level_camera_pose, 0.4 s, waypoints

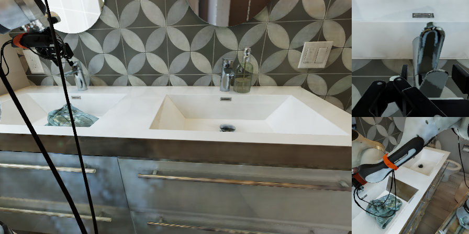R -518 118 821, 6 89 46, -99 1 12, 61. Camera 264, -1 44 90, 100 3 0
R370529455506589546401501512061

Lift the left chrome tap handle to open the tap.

R370530459506587549401500511007
